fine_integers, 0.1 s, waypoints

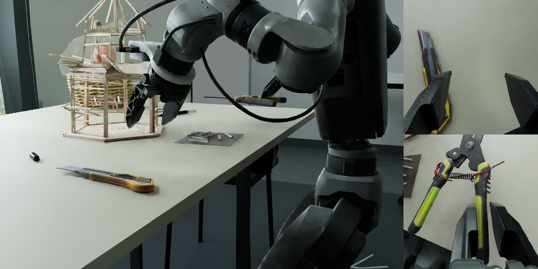R 205 -274 65, 61 36 -71, 24 -93 -26, 14. L 242 259 81, 55 -24 -80, -44 -90 -3, 59. Camera -128 922 199, 38 -91 -18, -92 -39 0
20464,-27374,6527,-26189,-1983,-9729,1370,24248,25911,8121,28012,-6668,9390,5884

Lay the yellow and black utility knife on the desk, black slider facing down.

20203,-31685,4532,-26964,-530,-9762,0,25758,33516,9048,29472,-4466,7959,6020
